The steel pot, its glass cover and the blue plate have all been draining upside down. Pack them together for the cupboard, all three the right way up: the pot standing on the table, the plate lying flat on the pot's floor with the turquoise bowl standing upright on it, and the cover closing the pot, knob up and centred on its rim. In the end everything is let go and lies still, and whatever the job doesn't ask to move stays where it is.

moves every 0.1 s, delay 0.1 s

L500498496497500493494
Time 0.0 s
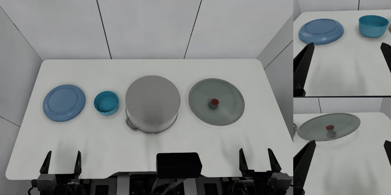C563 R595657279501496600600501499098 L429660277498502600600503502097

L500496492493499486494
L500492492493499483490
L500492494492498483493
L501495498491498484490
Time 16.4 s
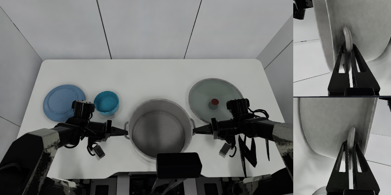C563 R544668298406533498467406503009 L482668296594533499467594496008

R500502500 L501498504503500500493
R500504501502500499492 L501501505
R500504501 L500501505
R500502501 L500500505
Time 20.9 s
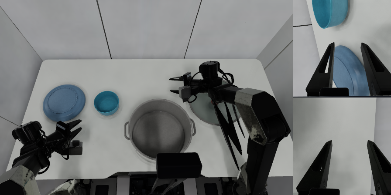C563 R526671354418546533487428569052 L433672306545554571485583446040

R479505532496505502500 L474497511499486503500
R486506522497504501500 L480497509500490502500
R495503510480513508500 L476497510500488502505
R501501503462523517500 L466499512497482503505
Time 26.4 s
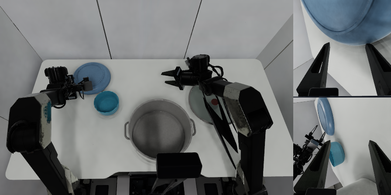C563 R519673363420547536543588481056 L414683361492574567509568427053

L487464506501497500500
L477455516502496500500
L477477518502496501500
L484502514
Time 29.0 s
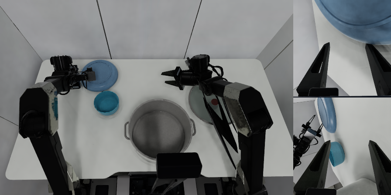C563 R519673363420547536543588481056 L416684375494573568507568427053

L530502504499507500500
L533503502499507500500
L536503501499508500500
L531502501499507500500
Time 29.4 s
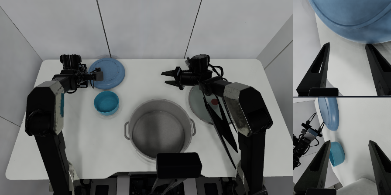C563 R519673363420547536543588481056 L427684377500573568501568427053

L533502501499507500500
L536502501499508500500
L531502500500506500500
L533502500500507501500
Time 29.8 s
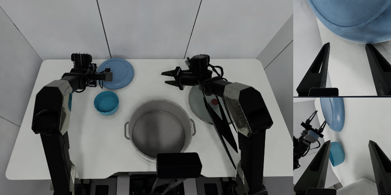C563 R519673363420547536543588481056 L439684378506573568494568427053

L536502501499508501500
L531502501499506500500
L532502500499507500500
L535502500499507501500
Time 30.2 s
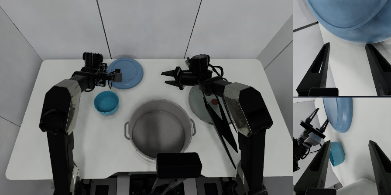C563 R519673363420547536543588481056 L451683379512573567488568428053

L528502500500506500500
L510487495499501500500
L492472491499497501500
L502466488502495500500
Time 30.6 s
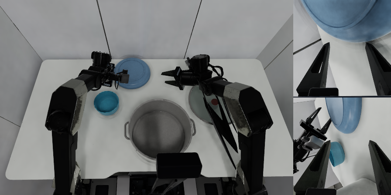C563 R519673363420547536543588481056 L458682377515575564484566427053

L517467485503494500500
L530476481501497501500
L535487478502498500500
L532495476503496500500
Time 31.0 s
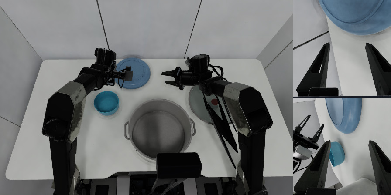C563 R519673363420547536543588481056 L463672372508573567491568427053

L530500475502496500500
L522500482
L516504485501499500500
L512507487
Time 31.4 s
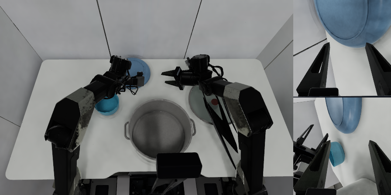C563 R519673363420547536543588481056 L474672365506571570495570429053

L512510486501499500500
L511508488
L508506490501499501500
L506504492
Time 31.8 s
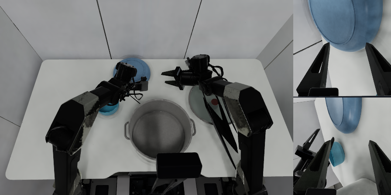C563 R519673363420547536543588481056 L477675362504570571496571430053

L507504492
L506504493500499500500
L506503493
L506504493501500500500
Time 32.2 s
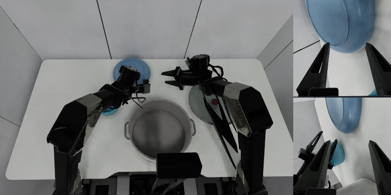C563 R519673363420547536543588481056 L479676360503570572498572430053

L504503495
L502502497
hold
L501500498
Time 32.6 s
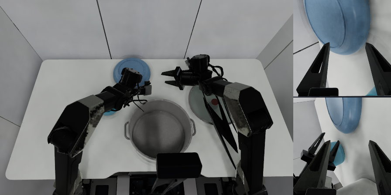C563 R519673363420547536543588481056 L480677359503569572498572431053

L500500498
L501500498
hold
hold
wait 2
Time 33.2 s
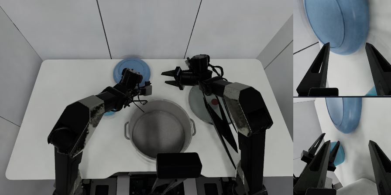C563 R519673363420547536543588481056 L481677358503569572498572431053

hold
L500511502
L501522505
L501527508
L500528509
R490506506 L500518511
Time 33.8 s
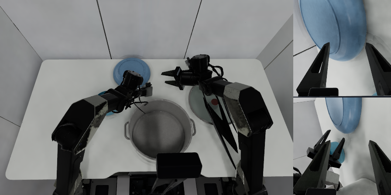C563 R519673363420547536543588481056 L482683360503568573498573432053

R482511510 L498512511
R480515511500500501500 L498509510
R487511506 L498508506
R490508506 L498509505
